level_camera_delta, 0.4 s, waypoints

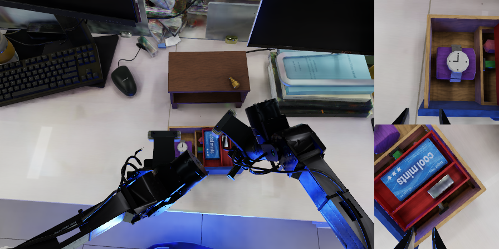R 127 661 197, -26 94 24, 63 -3 78, 18. L -51 665 159, -1 86 51, 100 0 1, 27. Camera 769, 0 93 37, 100 0 0

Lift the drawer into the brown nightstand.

R514499473506583507499 L500500500500500500499
